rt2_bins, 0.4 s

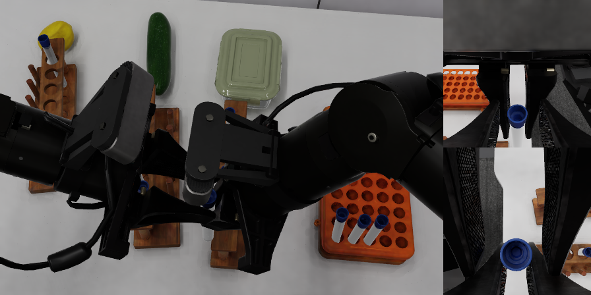R 204 -2 259, -1 52 -85, 100 0 -2, 11. L 203 11 300, -1 -88 -48, -100 0 1, 29. Camera 11 -25 739, 49 5 -87, 9 -100 0

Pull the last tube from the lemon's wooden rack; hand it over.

0 132 95 127 125 128 115 255 144 155 119 143 129 172 180
